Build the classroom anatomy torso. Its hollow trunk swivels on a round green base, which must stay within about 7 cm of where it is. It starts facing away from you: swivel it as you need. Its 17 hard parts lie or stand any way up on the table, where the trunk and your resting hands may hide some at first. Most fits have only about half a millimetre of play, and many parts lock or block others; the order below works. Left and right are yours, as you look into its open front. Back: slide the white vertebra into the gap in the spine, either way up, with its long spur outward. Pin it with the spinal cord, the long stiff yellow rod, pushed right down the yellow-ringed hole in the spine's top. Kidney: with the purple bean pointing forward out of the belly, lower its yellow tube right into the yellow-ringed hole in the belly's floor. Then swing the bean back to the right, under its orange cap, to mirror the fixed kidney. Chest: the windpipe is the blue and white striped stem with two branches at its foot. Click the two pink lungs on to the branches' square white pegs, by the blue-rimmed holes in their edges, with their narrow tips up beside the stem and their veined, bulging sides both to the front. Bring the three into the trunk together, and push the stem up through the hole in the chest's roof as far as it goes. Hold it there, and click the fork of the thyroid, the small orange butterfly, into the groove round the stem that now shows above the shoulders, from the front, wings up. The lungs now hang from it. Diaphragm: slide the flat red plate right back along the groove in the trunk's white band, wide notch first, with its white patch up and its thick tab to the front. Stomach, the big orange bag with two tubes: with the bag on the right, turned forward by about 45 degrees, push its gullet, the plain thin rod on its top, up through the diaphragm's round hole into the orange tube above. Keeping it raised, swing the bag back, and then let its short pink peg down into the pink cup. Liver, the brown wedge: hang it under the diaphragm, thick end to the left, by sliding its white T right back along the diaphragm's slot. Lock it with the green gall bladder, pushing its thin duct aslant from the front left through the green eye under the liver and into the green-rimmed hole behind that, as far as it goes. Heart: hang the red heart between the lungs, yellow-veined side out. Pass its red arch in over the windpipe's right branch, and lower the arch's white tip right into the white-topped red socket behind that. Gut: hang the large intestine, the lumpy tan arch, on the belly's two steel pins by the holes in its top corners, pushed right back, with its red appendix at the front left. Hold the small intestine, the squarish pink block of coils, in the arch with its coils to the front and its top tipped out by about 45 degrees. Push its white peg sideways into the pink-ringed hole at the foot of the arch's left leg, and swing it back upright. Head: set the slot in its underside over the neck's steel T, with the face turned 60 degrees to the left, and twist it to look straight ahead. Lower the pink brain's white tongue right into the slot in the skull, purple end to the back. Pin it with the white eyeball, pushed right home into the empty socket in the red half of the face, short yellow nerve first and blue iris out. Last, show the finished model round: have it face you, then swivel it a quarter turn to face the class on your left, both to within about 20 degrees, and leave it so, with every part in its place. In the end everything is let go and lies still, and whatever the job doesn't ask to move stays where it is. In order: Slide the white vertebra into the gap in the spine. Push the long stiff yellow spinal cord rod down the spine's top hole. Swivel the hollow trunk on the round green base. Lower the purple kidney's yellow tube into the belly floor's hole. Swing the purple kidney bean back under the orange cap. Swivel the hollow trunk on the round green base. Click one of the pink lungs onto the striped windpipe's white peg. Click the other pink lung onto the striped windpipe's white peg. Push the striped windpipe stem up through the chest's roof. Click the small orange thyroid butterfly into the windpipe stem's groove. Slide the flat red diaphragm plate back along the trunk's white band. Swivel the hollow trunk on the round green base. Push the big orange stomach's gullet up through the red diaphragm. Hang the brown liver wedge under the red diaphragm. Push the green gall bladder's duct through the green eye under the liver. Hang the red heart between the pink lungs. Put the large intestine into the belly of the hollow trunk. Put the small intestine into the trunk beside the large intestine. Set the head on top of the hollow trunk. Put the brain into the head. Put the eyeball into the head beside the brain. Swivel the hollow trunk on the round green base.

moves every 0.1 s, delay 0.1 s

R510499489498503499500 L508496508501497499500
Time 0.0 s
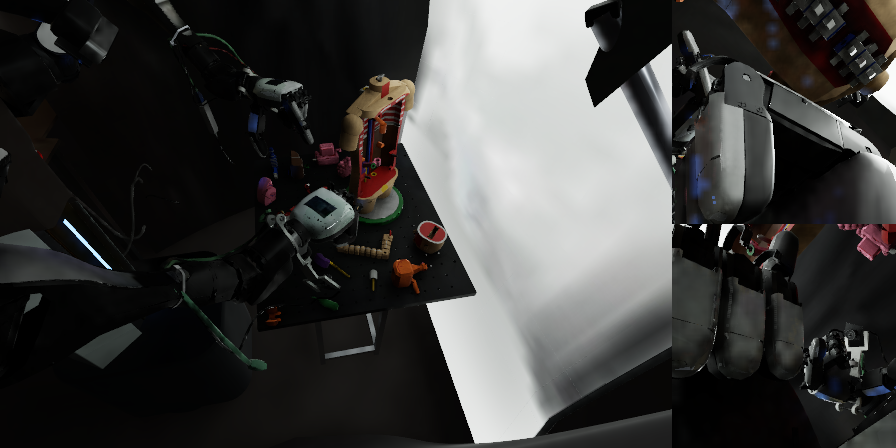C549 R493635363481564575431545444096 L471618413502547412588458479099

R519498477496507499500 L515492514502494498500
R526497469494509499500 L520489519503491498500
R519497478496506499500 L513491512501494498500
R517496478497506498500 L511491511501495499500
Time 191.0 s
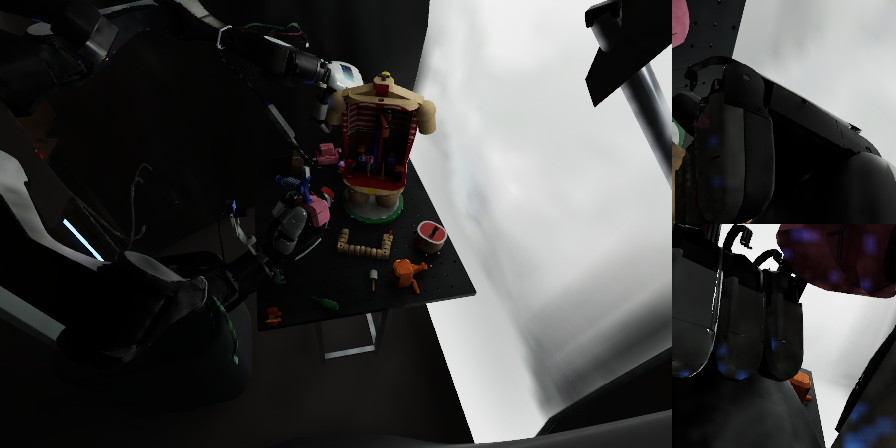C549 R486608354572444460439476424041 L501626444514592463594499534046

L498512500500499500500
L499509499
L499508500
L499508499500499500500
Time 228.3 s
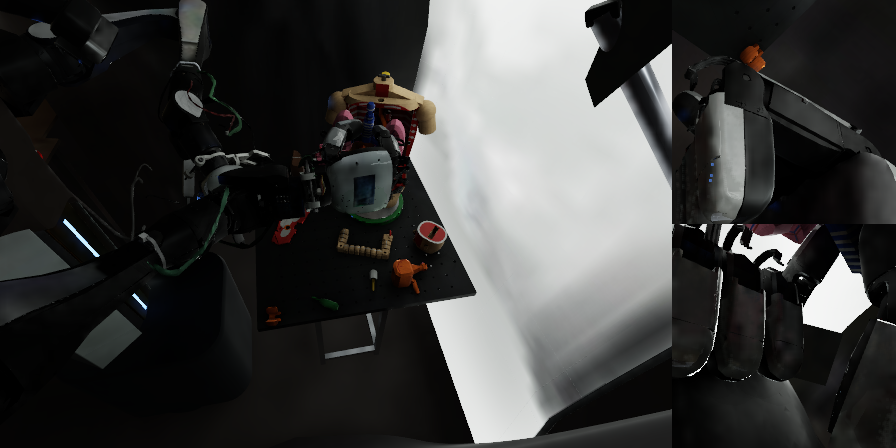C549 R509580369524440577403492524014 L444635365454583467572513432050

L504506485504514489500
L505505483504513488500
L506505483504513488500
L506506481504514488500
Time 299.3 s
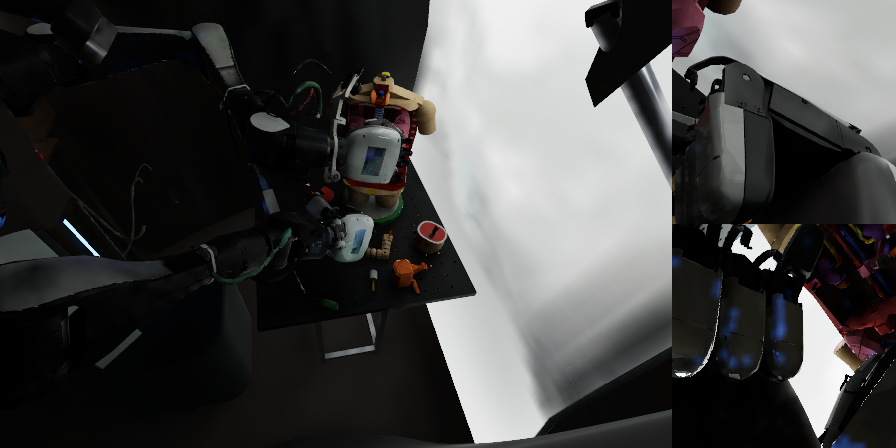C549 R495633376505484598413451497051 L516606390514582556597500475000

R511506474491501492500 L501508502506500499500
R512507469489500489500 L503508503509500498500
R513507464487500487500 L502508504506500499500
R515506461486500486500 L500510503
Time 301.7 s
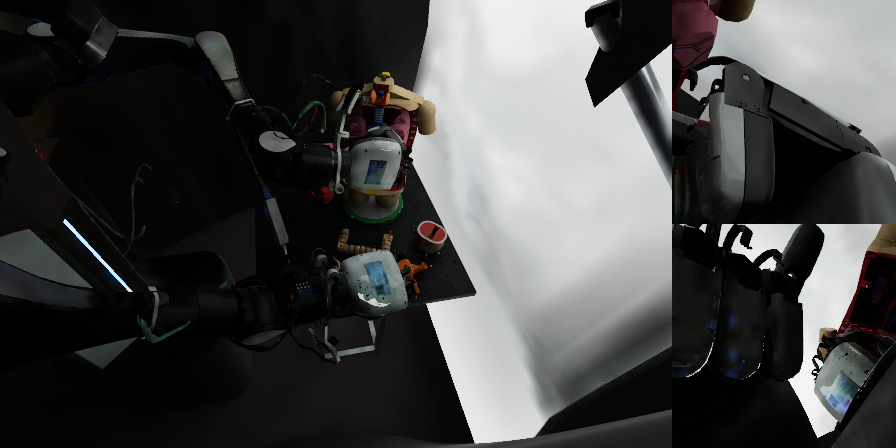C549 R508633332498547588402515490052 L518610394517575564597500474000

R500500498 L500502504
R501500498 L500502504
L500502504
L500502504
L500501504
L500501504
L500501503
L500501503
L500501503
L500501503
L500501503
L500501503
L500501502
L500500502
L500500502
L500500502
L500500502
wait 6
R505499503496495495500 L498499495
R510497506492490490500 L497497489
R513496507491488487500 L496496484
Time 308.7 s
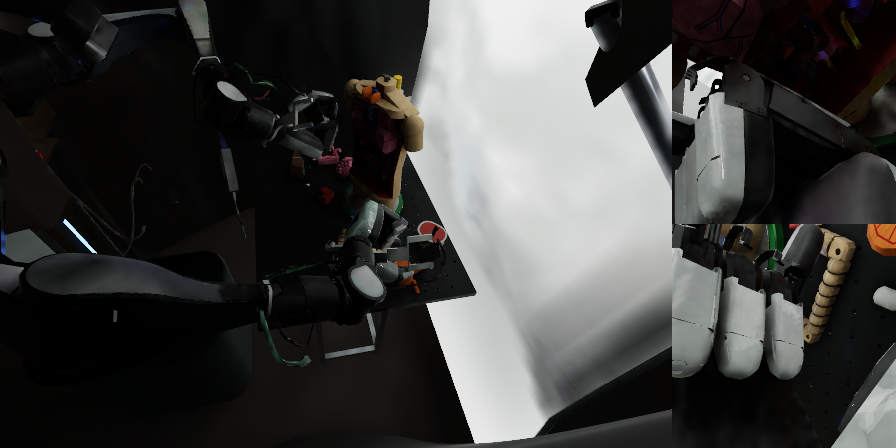C549 R527637349525597506516502401052 L496600425537494593558580482000

L496497478499506499500
L499497480498506499500
L501497481498505499500
L501497481498505498500
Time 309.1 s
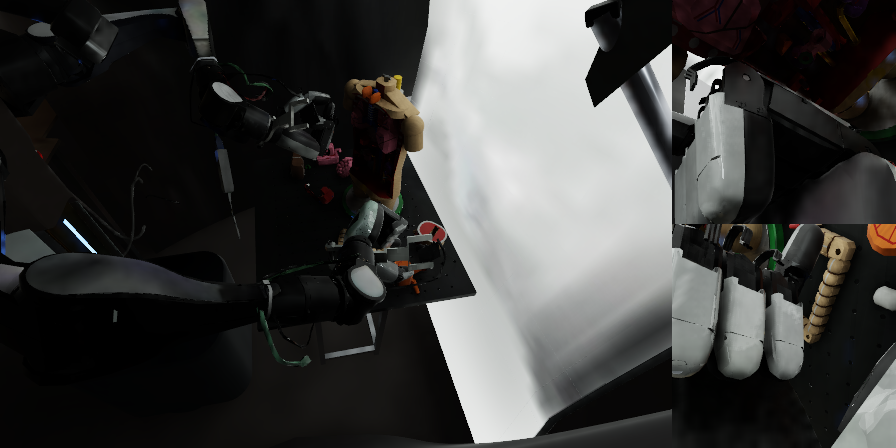C549 R527637349525597506516502401052 L494600425538494592558580482000

L501497481498506498500
L501497481498506499500
L500498485499504499500
L500498491
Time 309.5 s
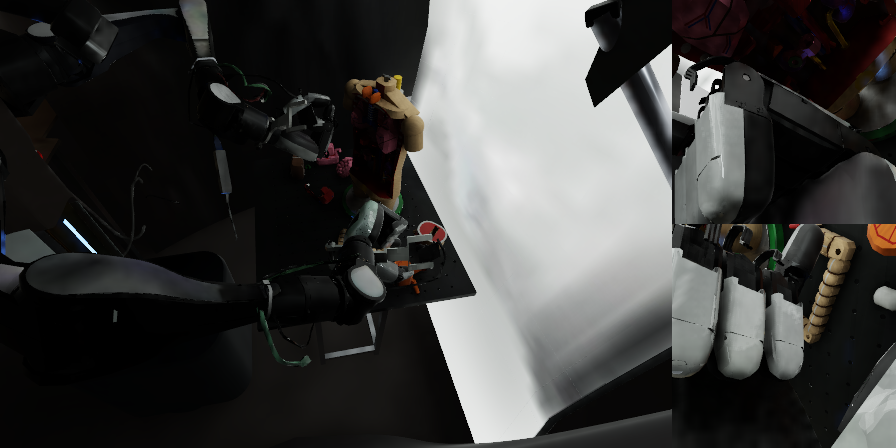C549 R527637349525597506516502401052 L494600422540494591557579480000

L500499495
hold
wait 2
R502515501
R503530503
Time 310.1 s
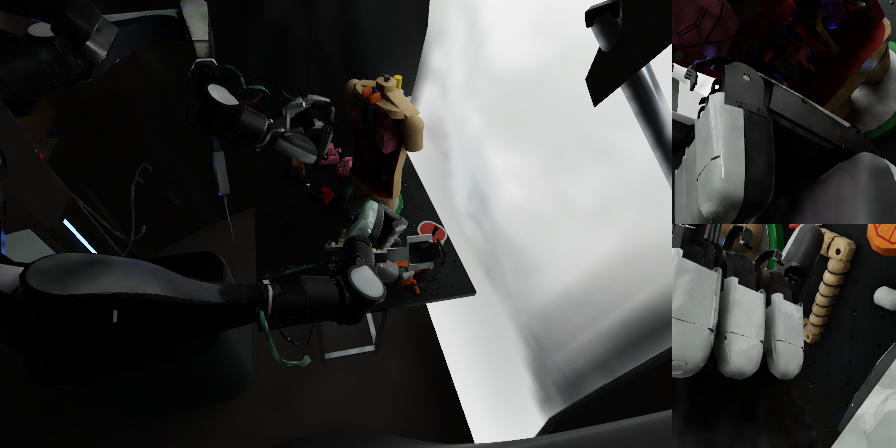C549 R527638349526596506516502401052 L495600420541494591558579479000

R501530503
R500524503
R502518503
R502512500501501500469
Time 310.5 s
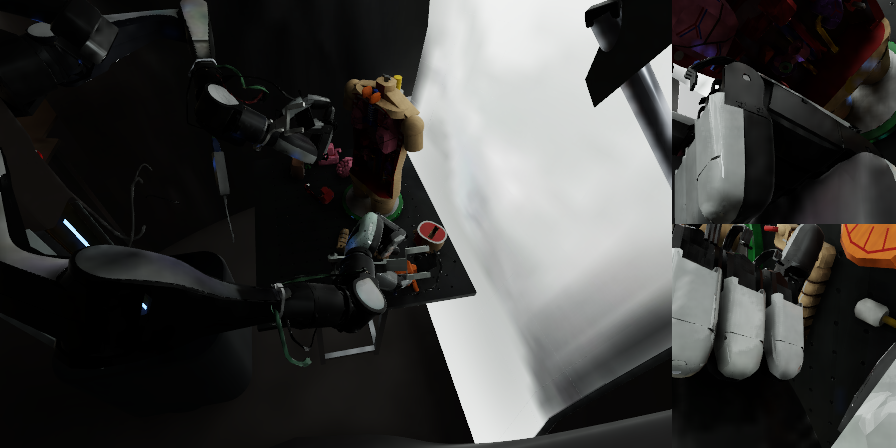C549 R528647350526596506516502401052 L495600420541494591558579479000

R500507500500500500469
R500502500500500500480
R500501500500500500487
R500501500500500500487
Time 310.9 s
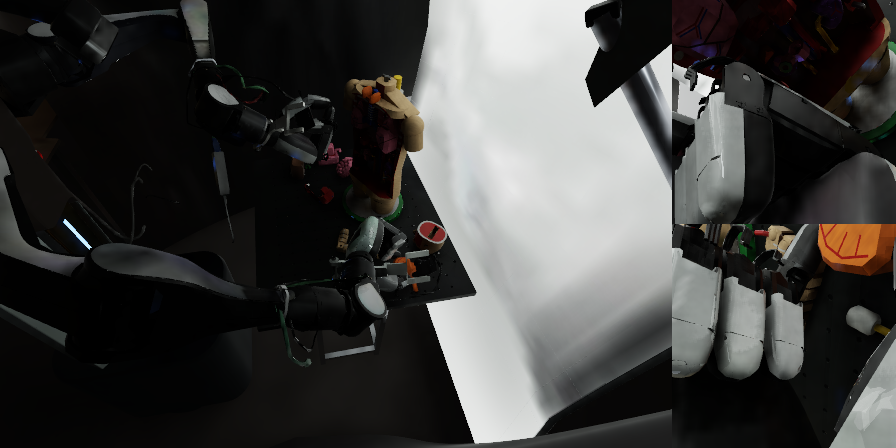C549 R528649350526596507516502401040 L495600420541494591558579479000

R500501499500500500487
R500494499
R500488499
R498470499
R498454498
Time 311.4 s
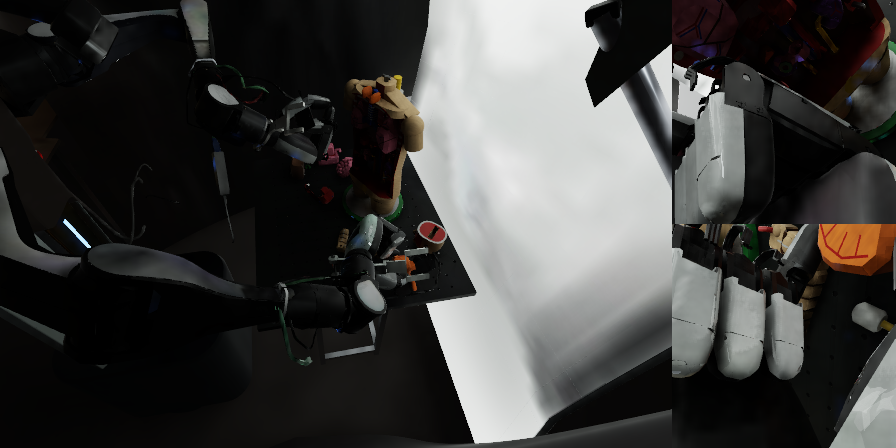C549 R527647351525597506517502401040 L495600420541494591558579479000

R501463496
R502482495
R501497495
hold
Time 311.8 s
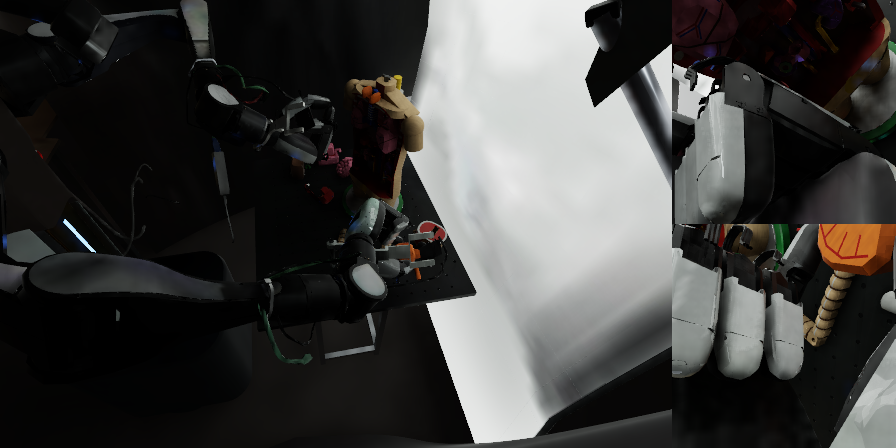C549 R528637350526596507515503401040 L495600420541494591558579479000

hold
hold
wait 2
R496501503501505506490 L497506503507501498540
R492502506502510512490 L494512507514503496540
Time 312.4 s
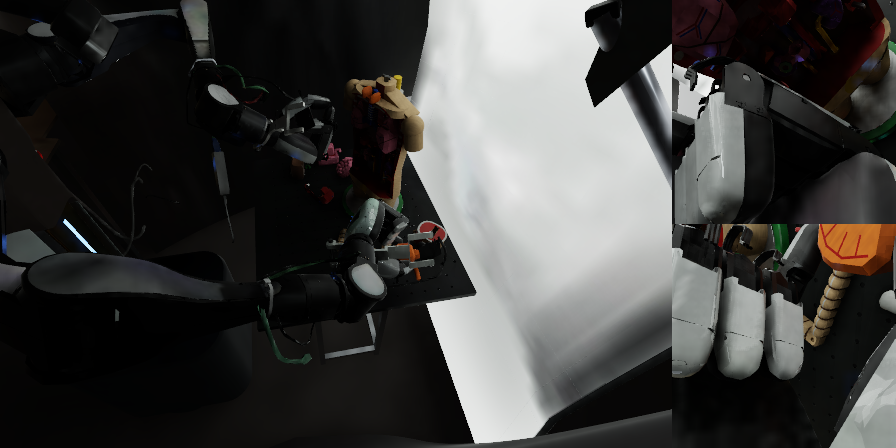C549 R527637350524597506514503401040 L495599420542492591559578480003

R490500509504511514490 L491517509517503496540
R491498509504512513490 L490515509517504495535
R492497508504512513490 L490510507517504493526
R491496508505512513490 L490508507517504493518
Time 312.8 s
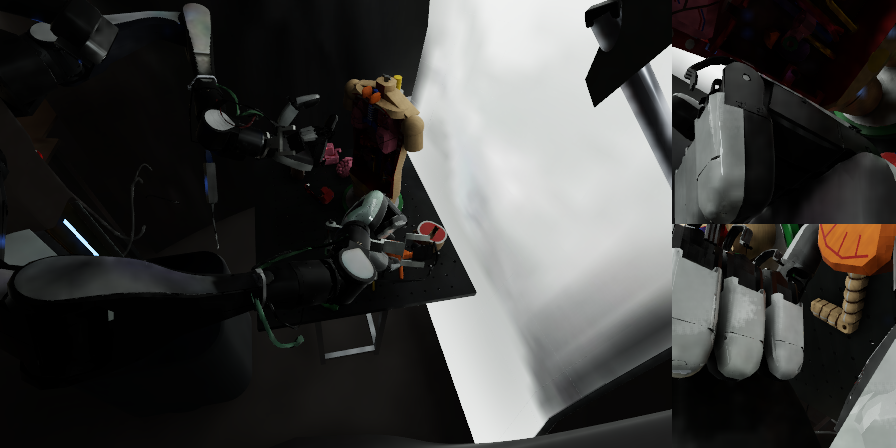C549 R523638354506599508498508400040 L492604422545470584564576493040

R490496508506512513490 L489505505516505492511
R490496508505512513490 L489503504515506492507
R490496508505512513490 L489500503515506491506
R490495509506512513490 L488499502515506491505
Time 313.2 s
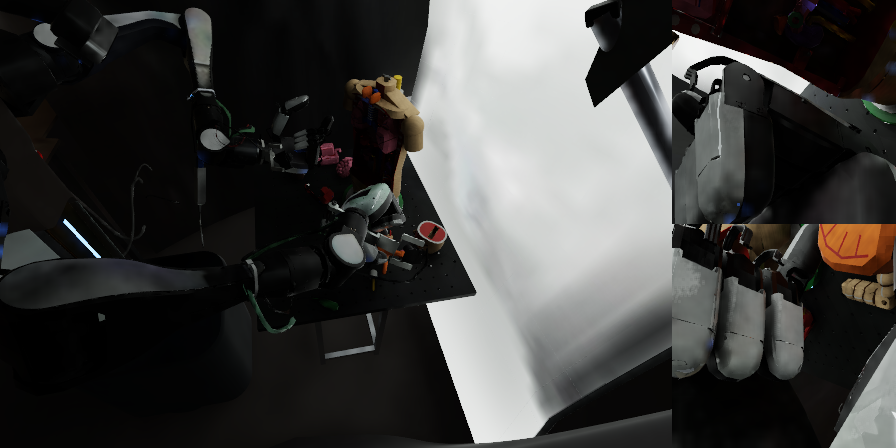C549 R519638357488598516480513403040 L488605423547448571573569503050

R488494509507512514490 L488497500515506491505
R488494509506511514490 L488496499514506490500
R489493509506511513490 L487494498513507489500
R489493510507511513490 L487494497513507490500
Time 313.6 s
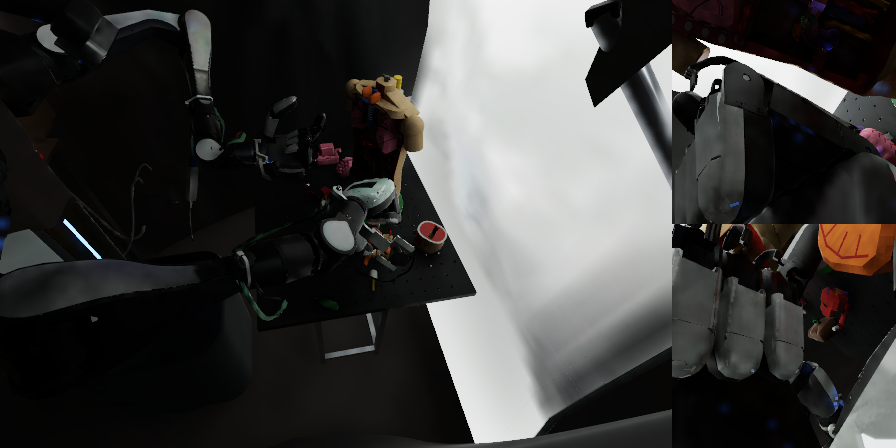C549 R514636361472592528461516409040 L483603421545429555582557507051

R488493510507511514490 L486494496513507490500
R488493510507511514490 L486493496513508489500
R488492511507511513490 L485493494513508489500
R487491511507510514490 L485493494513508489500
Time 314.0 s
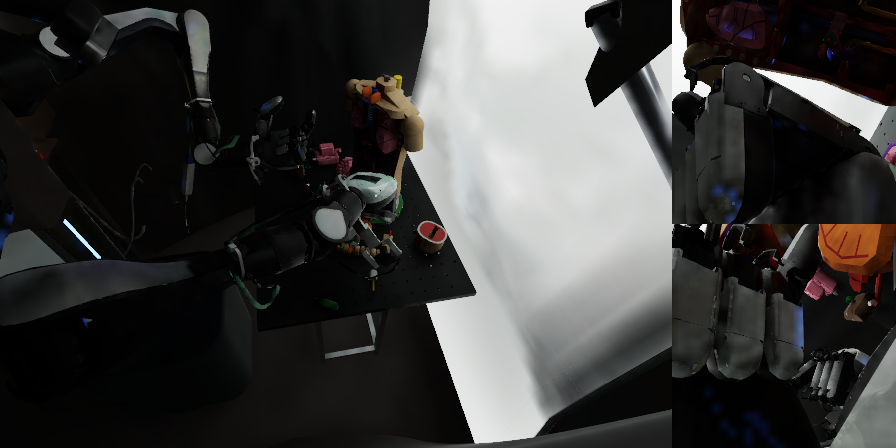C549 R509634365461583540447515417040 L477600418539417539589545505051

R487491511507510514490 L484493493512508489500
R489490511507510513490 L483494493512508489500
R489490511508511514490 L482495493512509489500
R489490511508510513490 L482495493512509489500
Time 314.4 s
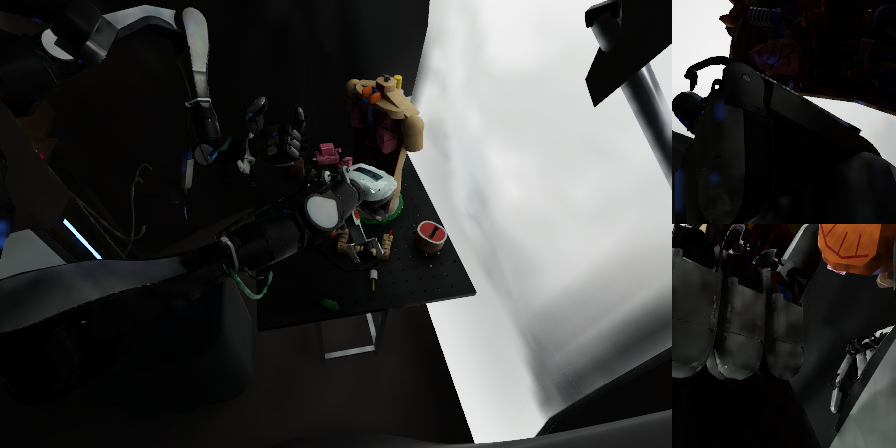C549 R503631370451567556431510428040 L470597414528406518596528498051

R489489511508510514490 L481496493512509488500
R488489512508510514490 L481497493512509488500
R489488512507510513490 L489499497507505493500
R489488512508510514490 L498500501503501498500
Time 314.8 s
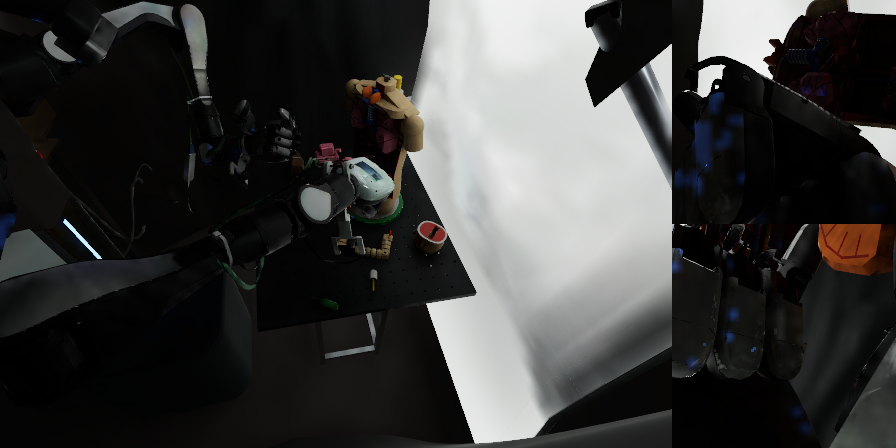C549 R499627375449550570421503439040 L462595410514401502598514489051

R490488512508510514490
R491488512508510514490
R491487511508510514490
R491487511508510514490
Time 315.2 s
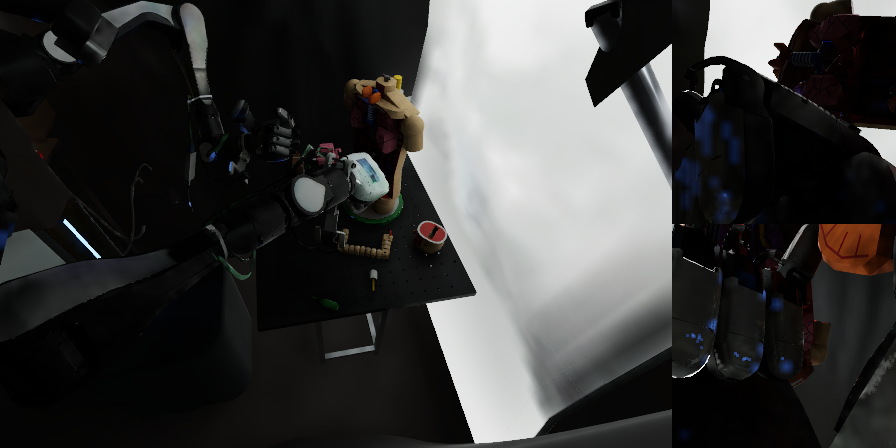C549 R494622380451531581413492451040 L462595410513401500598513488051

R492488510507510514490
R493488510507510513490
R493487511508511514490
R494487509507510513490
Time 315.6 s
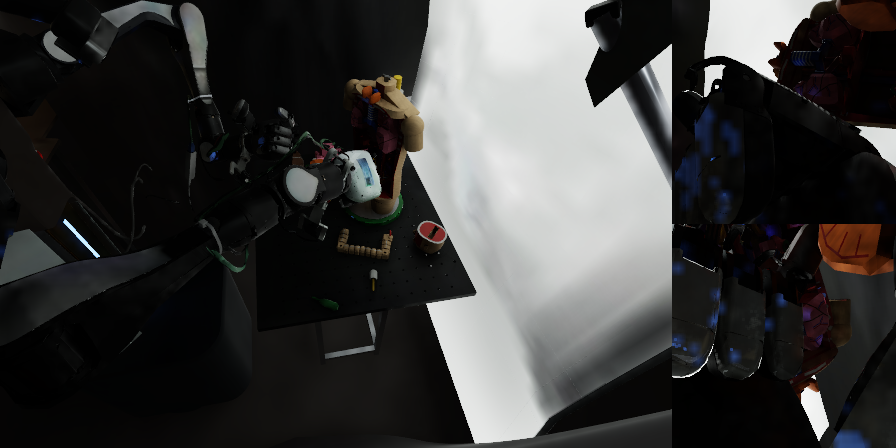C549 R491617385459511591410479462040 L462595410513401500598513488051

R494487509507510513490
R495487509508510514490
R496488508507510514490
R497488508507511514490
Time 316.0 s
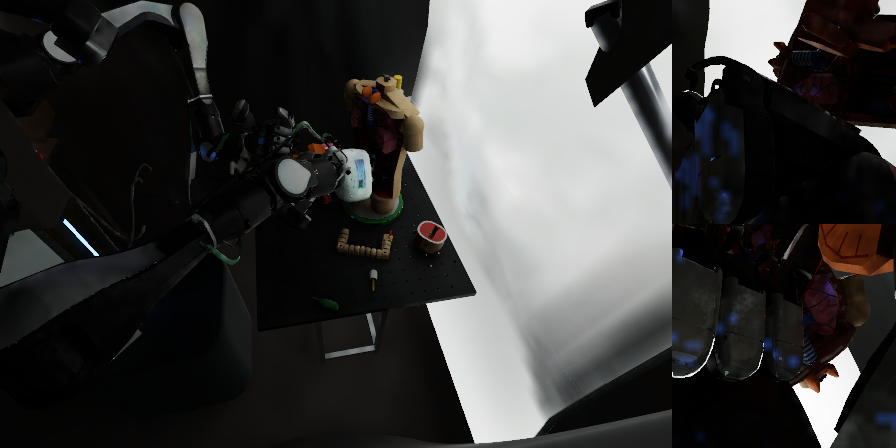C549 R489613388470497595410467471040 L462595410513401500598513488051

R497488508507511514490
R497489508507510514490
R498490507507510514490
R498491507507511514490
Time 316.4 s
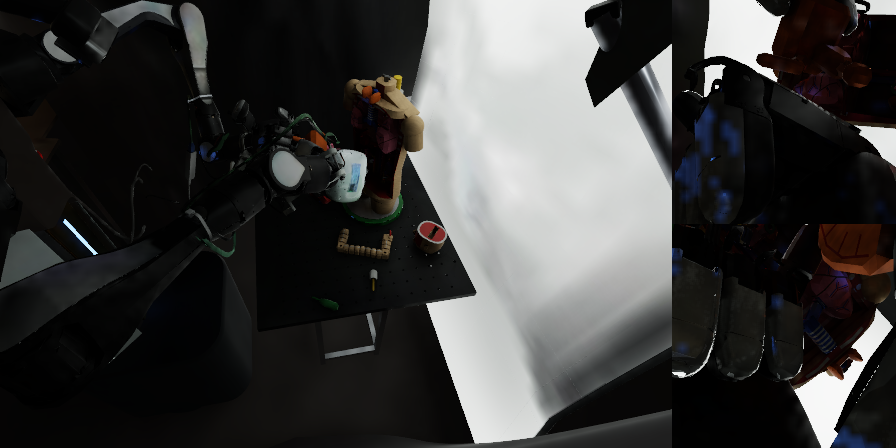C549 R488608391489481598416450481040 L462595410513401500598513488051

R499491507507511513490
R499492506506511513490
R500493505506511514490
R500493504506511514490
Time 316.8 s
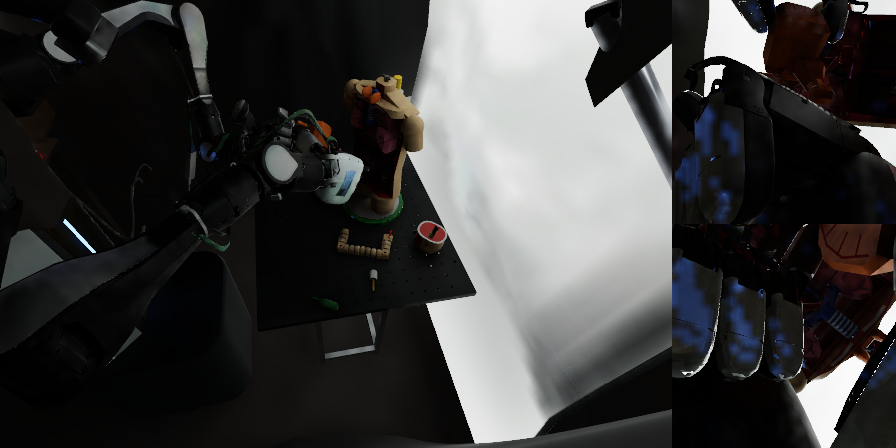C549 R489604393511471595424436489040 L462595410513401500598513488051

R501495503505511513490
R501496504505511513490
R502497503505512513490
R502498503505512513490
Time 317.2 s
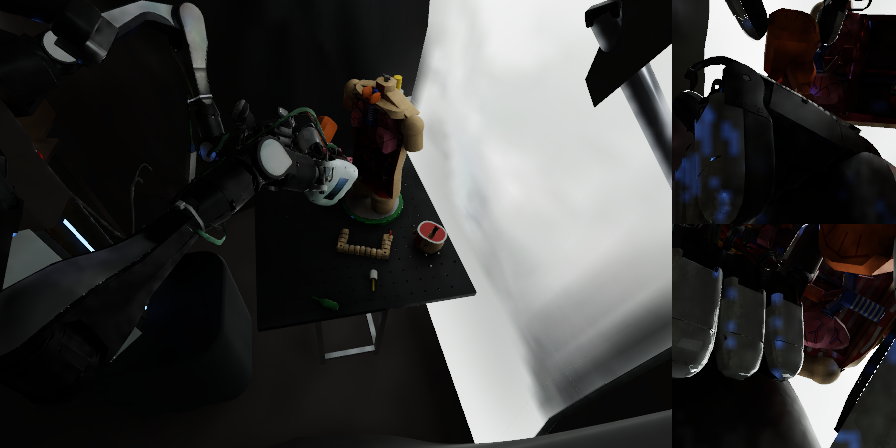C549 R490603394533467589436423495040 L462595410513401500598513488051

R502499502504512513490
R502501501504512513490
R502502500504513513490
R502504499504513512490
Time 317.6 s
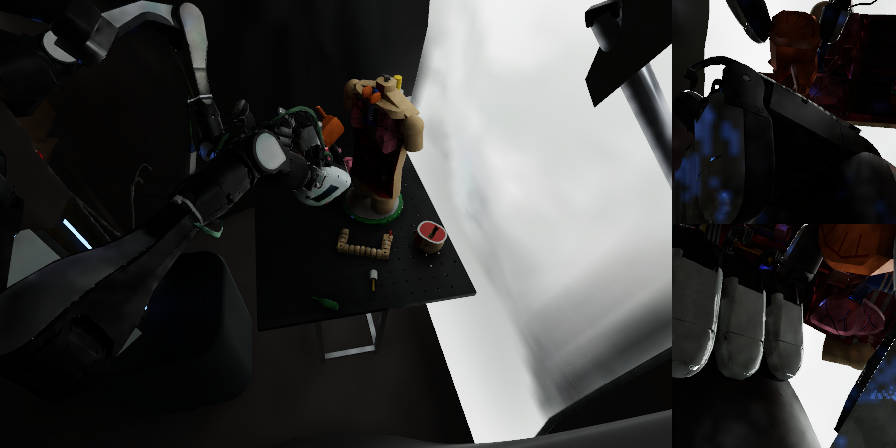C549 R492602394555469578451413500040 L462595410513401500598513488051

R502506498503513512490
R503508498502513512490
R503510497502513512490
R502511496502513512490
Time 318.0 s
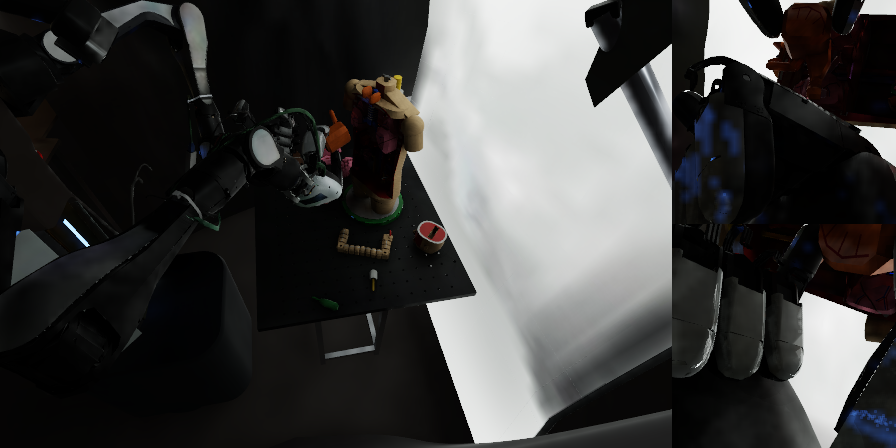C549 R494605393574476563467406503040 L462595410513401500598513488051

R502513495501514512490
R502515494500515511490
R502517494500514511490
R502519494500514511490
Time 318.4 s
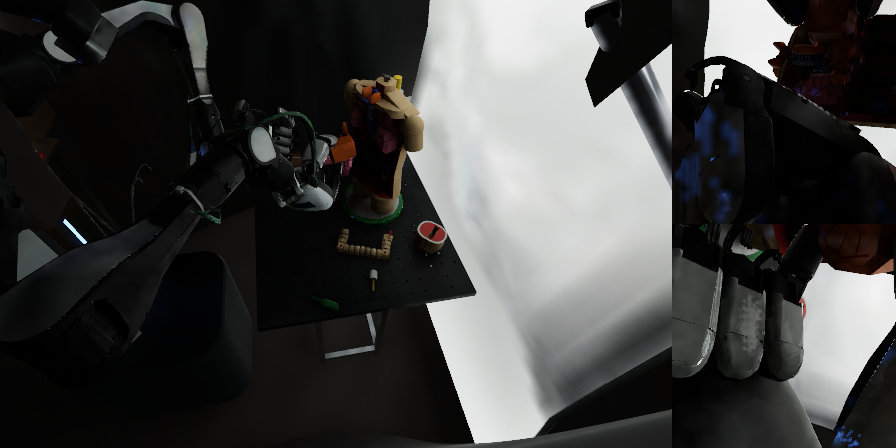C549 R496609390589488545483402506040 L462595410513401500598513488051

R502521492500515510490
R502523492499515509490
R500516495499509506490
R500514497499506504490
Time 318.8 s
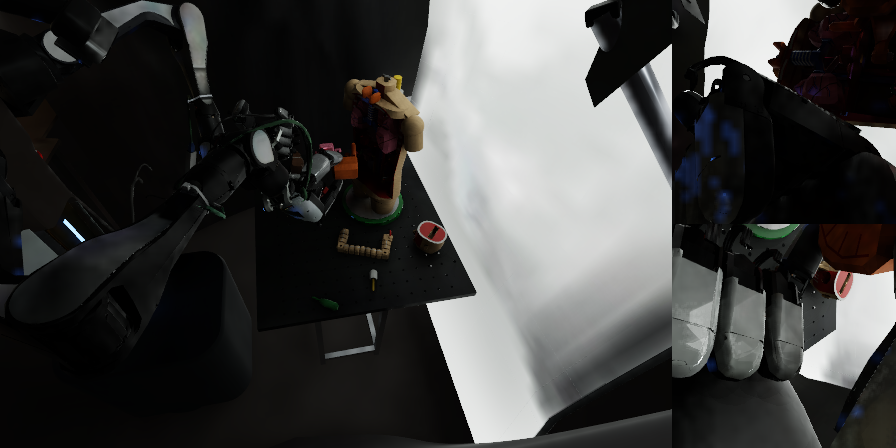C549 R497617386597500525498400507040 L462595410513401500598513488051

R501514496499508504490
R501515496499508504490
R500513497499506504490
R501509498499504503490
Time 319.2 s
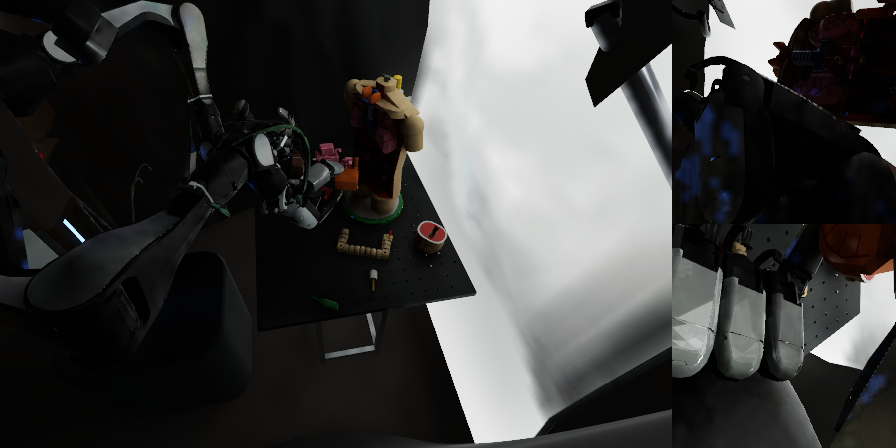C549 R497622384599505515504400508040 L462595410513401500598513488051

R503504501
R505501504
R506500505
R505500504
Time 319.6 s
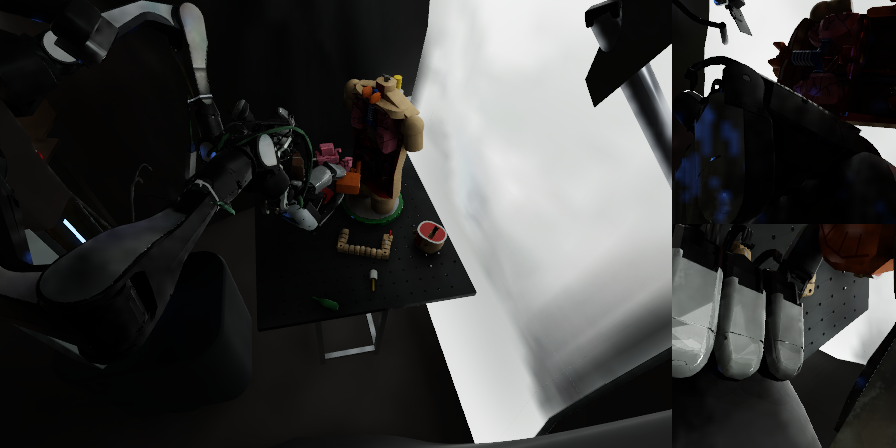C549 R498623385599507512506401508040 L462595410513401500598513488051

R504500503
R504500503
R503500503
R502499502
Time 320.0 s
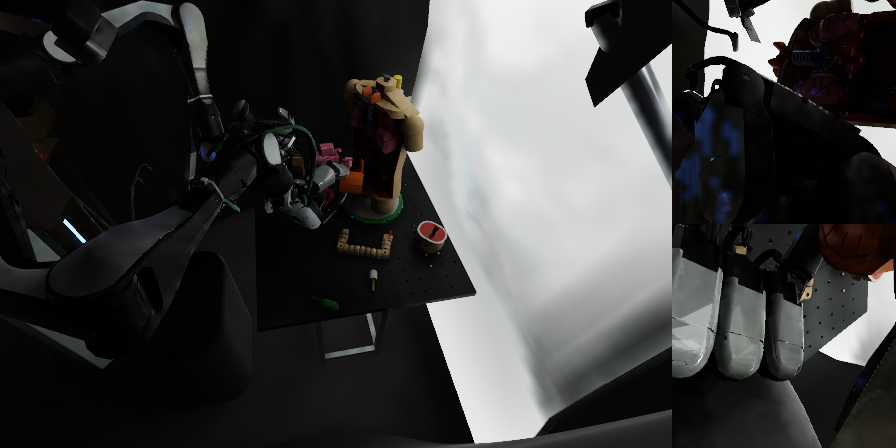C549 R500624386599507512506401508040 L462595410513401500598513488051

hold
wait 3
R499500501501499499490
R498501501
R497502501501499498490
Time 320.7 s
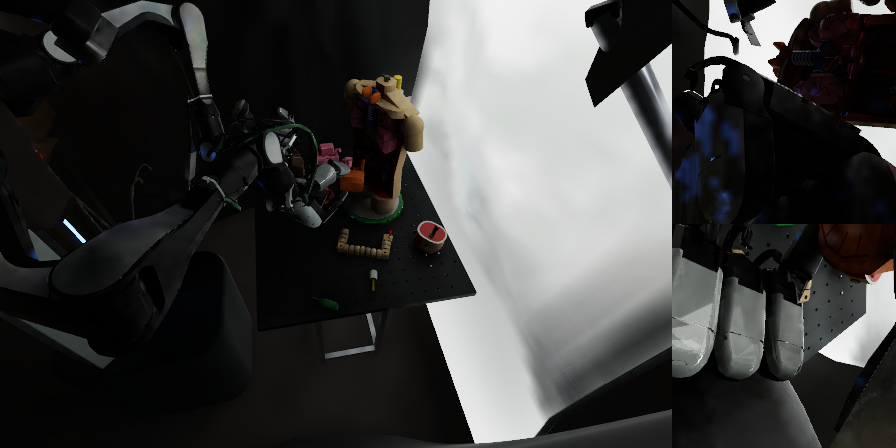C549 R500623386599507513506400508040 L462595410513401500598513488051

R496502502
R496502502501499499490
R497501502502498499490
R502501504
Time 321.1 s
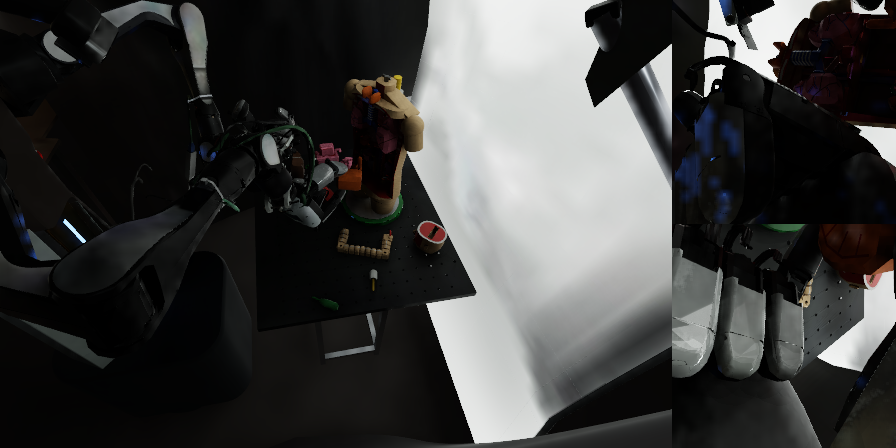C549 R499624388599505514504400506040 L462595410513401500598513488051

R507500506
R511500507
R511500509
R511499511
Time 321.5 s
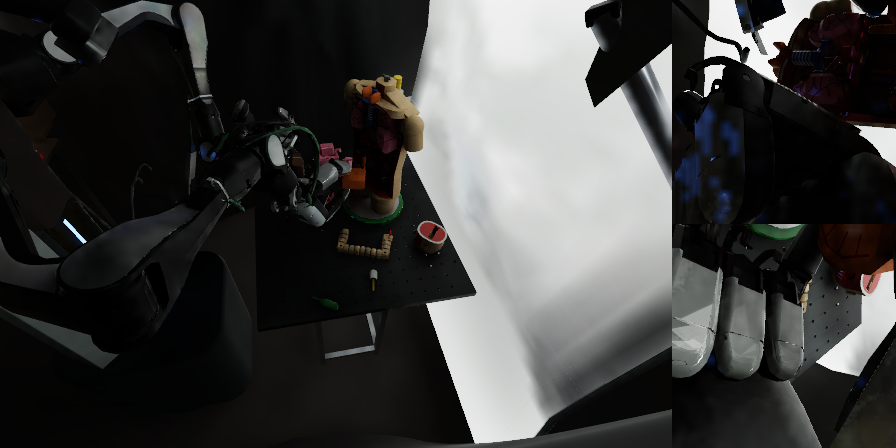C549 R501624389599504515503400506040 L462595410513401500598513488051

R511500510
R511500509
R511500509
R512499509
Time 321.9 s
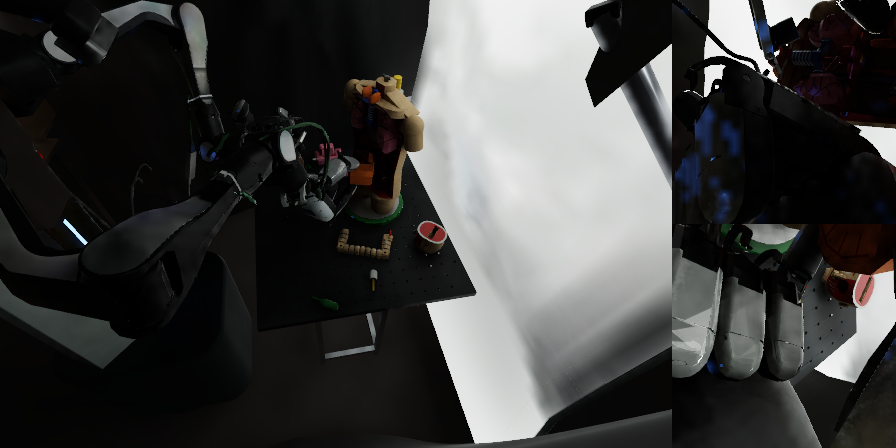C549 R506624392599504515504400506040 L462595410513401500598513488051

R511499509
R507500507
R504499504
R504498501500498500490
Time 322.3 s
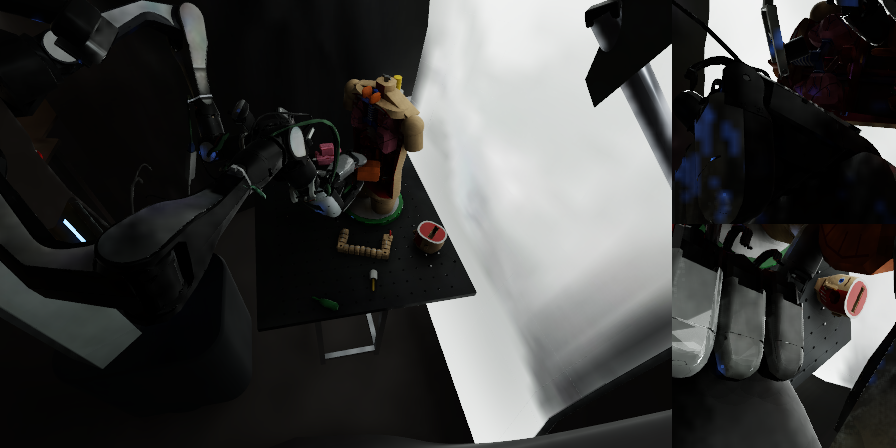C549 R509624395599504515503400506040 L462595410513401500598513488051

R505497500
R506497499500498499490
R505497499
R504497499501498500490
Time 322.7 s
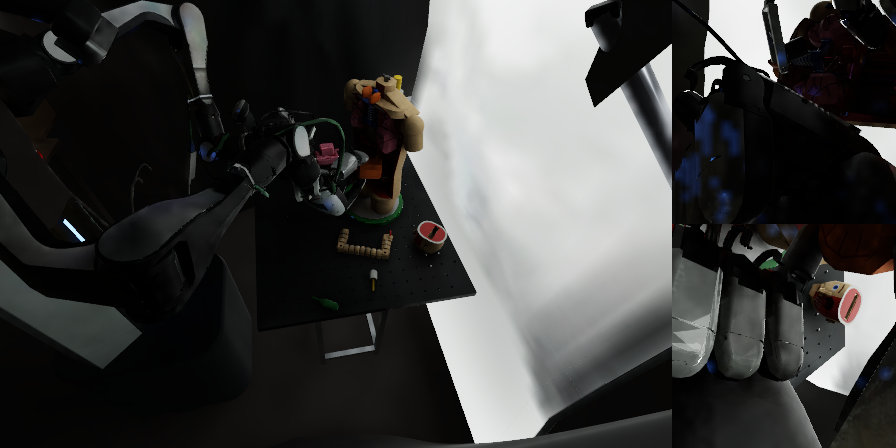C549 R510623395598504519503400507040 L462595410513401500598513488051

R504497500501497500490
R504496500501496500490
R504496501501495500490
R504495501501496499490
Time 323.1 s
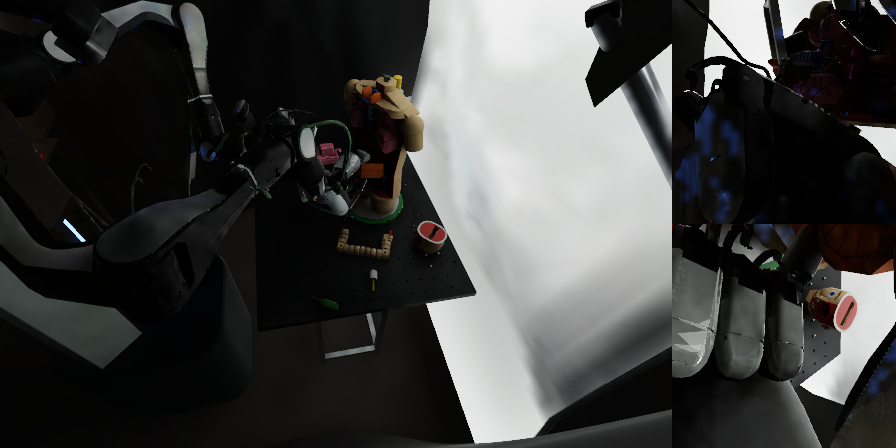C549 R511623396597505524503400507040 L462595410513401500598513488051

R504496501
R502497500
hold
hold
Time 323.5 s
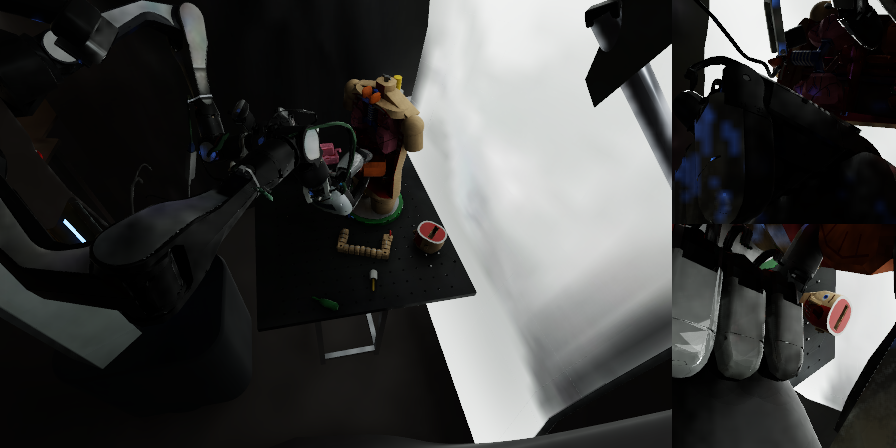C549 R512622395596504526502400507040 L462595410513401500598513488051

hold
hold
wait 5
R499499501500502500490
R498497502500504499490
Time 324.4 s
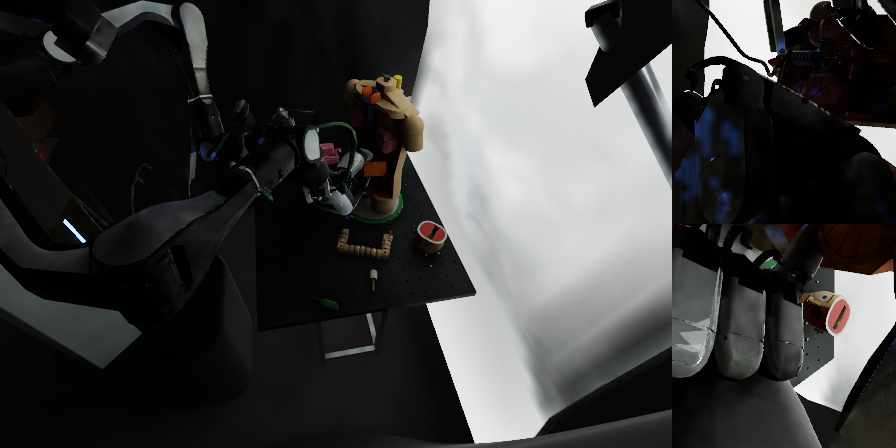C549 R512622395597504526502400506040 L462595410513401500598513488051

R497497502500503499490
R496499502500502499490
R498498501501503499490
R499499501500502499490
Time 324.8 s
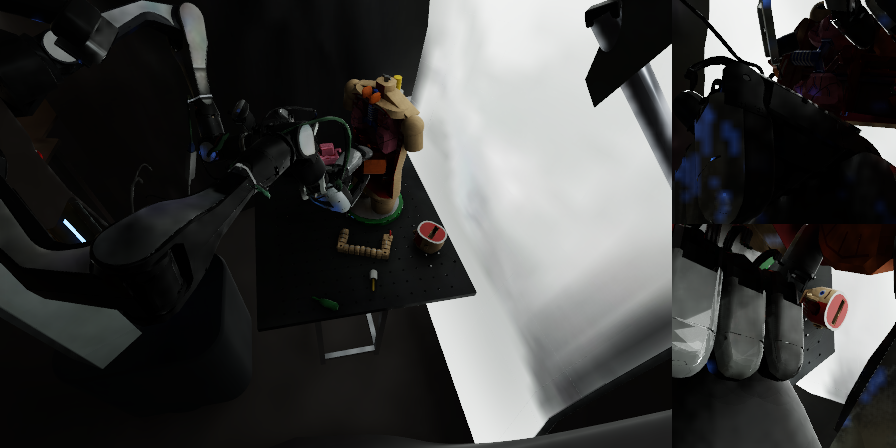C549 R512620396598502521501400505040 L462595410513401500598513488051

R499499501500502498490
R499499500500503498490
R500498500
R501496499501500498490
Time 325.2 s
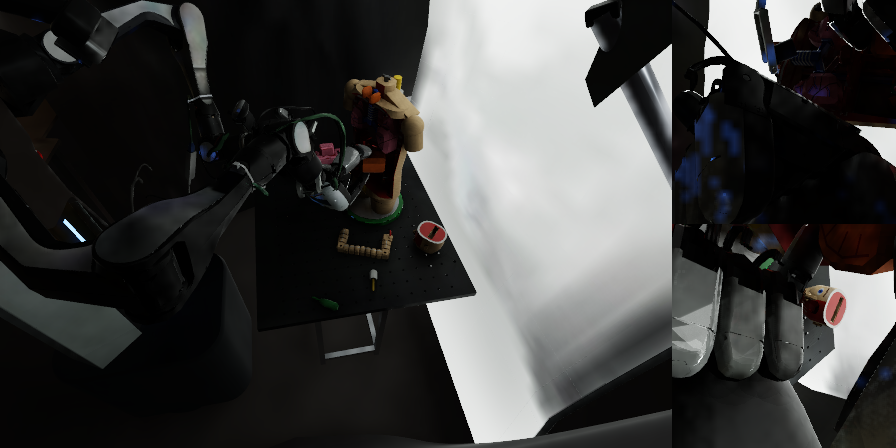C549 R512620396598500518499400504040 L462595410513401500598513488051

R501495499
R501494500501498497490
R501492502502498497490
R502491502502498497490
